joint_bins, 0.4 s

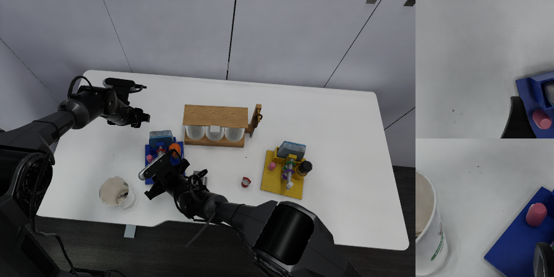R joints 62 141 -85 35 -16 -27, 309 196 122, 49 61 -63, 77 -64 -2, 13. L joints -2 113 -72 1 33 -1, 438 285 182, 31 -1 -95, -4 -100 0, 39. Camera 83 24 858, 42 4 -91, 9 -100 0

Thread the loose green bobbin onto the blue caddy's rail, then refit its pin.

128 118 129 151 135 105 13 149 121 133 69 153 238 100
